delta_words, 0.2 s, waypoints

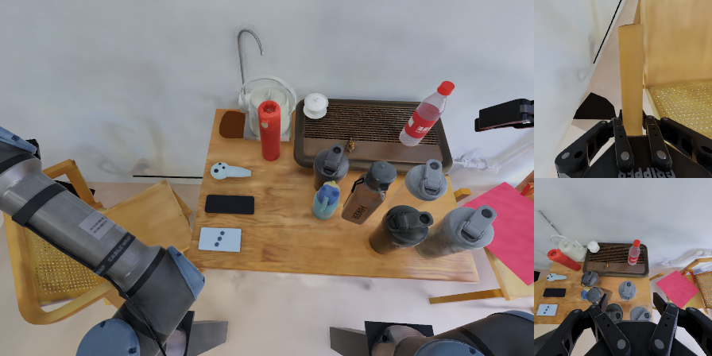R 368 347 271, 3 88 47, 100 -2 -3, 87. L -897 851 455, -8 100 -5, 49 0 -87, 35. Camera 769, -3 88 46, 100 4 0

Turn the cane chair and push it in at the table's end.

R open 1 L right 8 near 10 tipaway 0 close 35
